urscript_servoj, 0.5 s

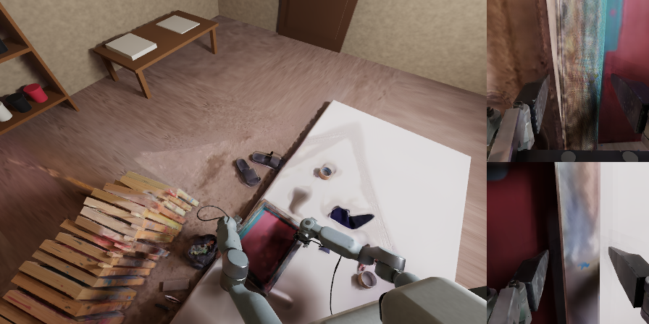R joints -31 71 -27 62 125 2 69, 455 -134 23, 3 -4 -100, -81 -58 -1, 56. L joints 4 -74 86 -20 -55 24 41, 580 249 21, 6 -9 -99, -82 -58 0, 56. Camera 117 307 1444, 58 -15 -80, -25 -97 0
servoj([-0.5364, 1.2479, -0.4794, 1.0799, 2.1820, 0.0275, 1.2122]) # right
rq_move(114) # right
servoj([0.0652, -1.2992, 1.4999, -0.3426, -0.9629, 0.4148, 0.7107]) # left
rq_move(115) # left

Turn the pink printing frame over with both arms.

servoj([-0.5367, 1.2480, -0.4795, 1.0795, 2.1818, 0.0329, 1.2130]) # right
rq_move(255) # right
servoj([0.0646, -1.2969, 1.4993, -0.3452, -0.9636, 0.4172, 0.7093]) # left
rq_move(254) # left
